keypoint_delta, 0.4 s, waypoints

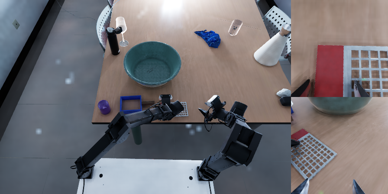R 316 880 464, -59 44 67, 75 1 66, 52. L 100 967 493, 0 80 60, 100 0 0, 55. Camera 980, -2 85 52, 100 2 0

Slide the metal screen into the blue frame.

R500500500503500503496500497 L501507500496500499505501499
